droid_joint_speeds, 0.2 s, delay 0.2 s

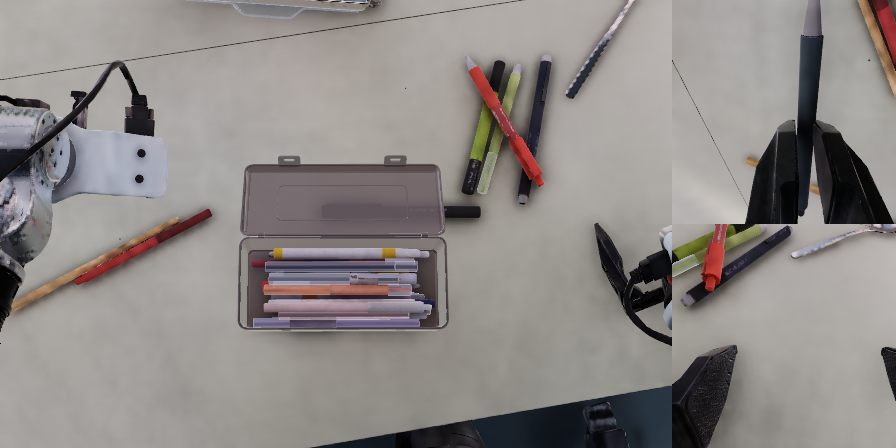R joints 12 -35 -23 0 17 15 37, 275 -320 35, 89 13 -44, 22 -97 15, 82. L joints -87 49 -88 34 -10 11 -68, 378 170 81, 17 -4 -98, -96 20 -17, 10. Camera 142 -15 844, 20 -3 -98, -15 -99 0

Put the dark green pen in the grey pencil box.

[0.00, 0.00, 0.00, 0.00, 0.00, 0.00, 0.00, 0.00, -0.14, -0.01, 0.02, -1.03, -0.07, 1.11, 0.09, 1.00]
